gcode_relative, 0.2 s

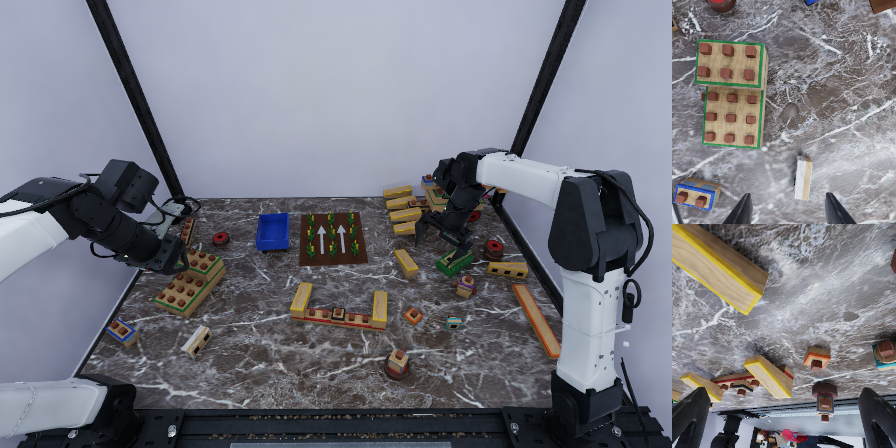R 350 -229 114, -13 29 -95, -66 -74 -13, 85. L 236 331 207, 39 -11 -91, -27 -96 0, 43. Camera -179 3 660, 76 1 -65, 0 -100 -1

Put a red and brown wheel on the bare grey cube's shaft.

T1 G91 G1 X30.5 Y-42.0 Z0.4 A-2.5 B-2.2 C-1.4 S85.5
T2 G91 G1 X0.0 Y0.0 Z0.0 A0.0 B0.0 C0.0 S43.7
